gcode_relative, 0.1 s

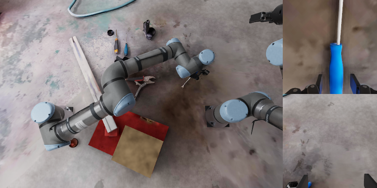R 372 -554 431, 48 2 -88, 0 -100 -2, 88. L 315 -398 18, 19 -16 -97, 66 75 0, 49. Camera -143 -21 1060, 27 0 -96, -1 -100 -1

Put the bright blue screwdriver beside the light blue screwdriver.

T1 G91 G1 X0.0 Y0.0 Z0.0 A0.0 B0.0 C0.0 S87.6
T2 G91 G1 X0.1 Y0.4 Z0.2 A0.0 B0.0 C0.0 S49.8
